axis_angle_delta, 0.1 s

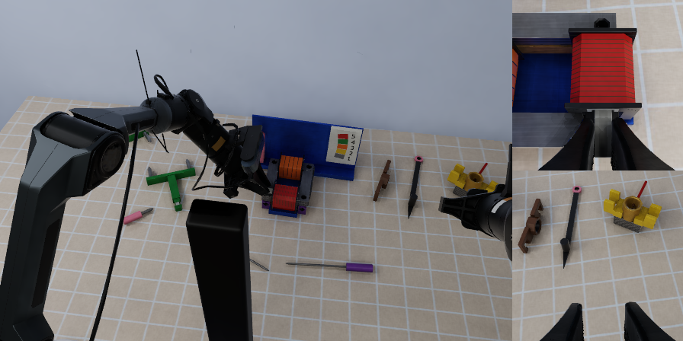R 287 -312 210, 71 -7 -70, -9 -100 0, 25. L 410 26 54, -2 -64 -76, -100 4 -1, 10. Camera -191 -49 766, 67 10 -74, 15 -99 0

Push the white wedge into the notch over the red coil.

right position: 0.0 0.0 0.0; rotation: -0.41 0.91 0.06 0.1; gripper: 2.5
left position: 0.1 -0.3 -0.1; rotation: -0.22 -0.02 0.98 0.6; gripper: 0.0
